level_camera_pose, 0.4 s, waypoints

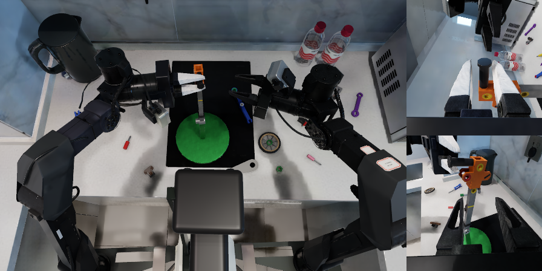R 77 568 317, -92 10 37, 38 2 93, 35. L -16 539 312, 99 -1 11, 3 98 -20, 20. Camera 929, -1 95 32, 100 1 0
R519642329408510537538502593035 L496635328599499511503598480020

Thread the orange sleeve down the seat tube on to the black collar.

L496636328599500511502598479020
